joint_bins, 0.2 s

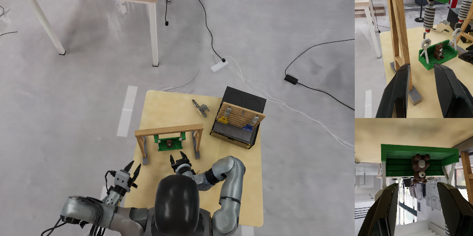R joints -99 -30 125 -27 -85 40 71, 277 24 92, 77 35 -53, -40 92 3, 40. L joints 37 114 -34 -32 -39 -71 41, 205 183 161, 91 -38 -18, -38 -92 0, 26. Camera 9 22 1073, 42 1 -91, 7 -100 2

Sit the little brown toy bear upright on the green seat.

127 124 131 124 125 128 125 125 128 128 128 128 128 128 128 81
